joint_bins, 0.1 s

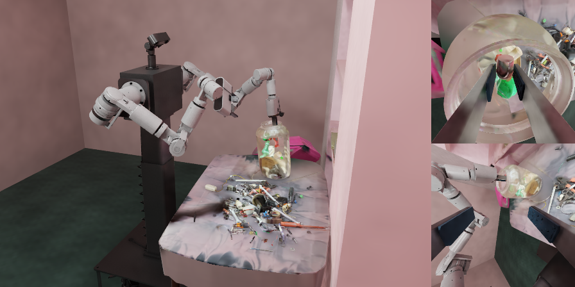R joints -40 105 77 -100 48 103 50, 415 68 446, 20 83 -52, 15 -55 -82, 85. L joints -146 -84 121 -80 -35 112 -35, 570 333 261, 18 -13 -98, -2 -99 12, 25. Camera 950 -1676 919, -32 88 -34, 94 34 0

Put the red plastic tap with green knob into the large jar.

128 128 128 128 128 128 128 234 129 128 128 128 128 127 128 58
